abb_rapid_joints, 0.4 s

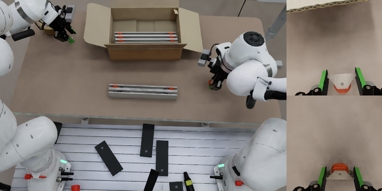R joints 60 -35 -53 -162 -33 140 -33, 356 -310 33, 5 14 -99, 94 -35 0, 50. L joints 34 11 -31 -120 -25 127 111, 567 360 66, 0 -41 -91, -100 1 0, 50. Camera -196 -9 1026, 43 1 -90, 4 -100 0
T_ROB_R: MoveAbsJ [60.1,-34.9,-53.1,-161.8,-32.8,139.5,-32.8], vmax, fine, tool0;
T_ROB_R: g_MoveTo 49.8;
T_ROB_L: MoveAbsJ [33.8,10.7,-31.2,-120.0,-25.0,127.0,110.9], vmax, fine, tool0;
T_ROB_L: g_MoveTo 49.8;

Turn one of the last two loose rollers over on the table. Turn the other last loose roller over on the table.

T_ROB_R: MoveAbsJ [62.2,-42.9,-66.4,-161.6,-32.1,140.7,-56.1], vmax, fine, tool0;
T_ROB_R: g_MoveTo 8.9;
T_ROB_L: MoveAbsJ [30.2,-1.3,-32.5,-131.8,-13.0,131.3,105.8], vmax, fine, tool0;
T_ROB_L: g_MoveTo 10.2;
